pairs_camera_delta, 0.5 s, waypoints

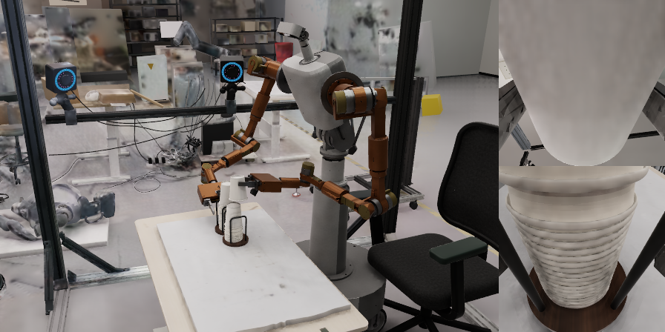R -111 188 2036, 32 65 -69, -94 12 -33, 84. L -40 63 1864, -95 -3 -31, 30 19 -94, 58. Camera 976, 0 -94 -34

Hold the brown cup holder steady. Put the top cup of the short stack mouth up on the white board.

R: position x=-19 y=-40 z=+38 rotation rx=+5.6 ry=+0.3 rz=+2.1 | L: position x=+65 y=-10 z=+41 rotation rx=-40.8 ry=+12.9 rz=-5.8 grip=-3
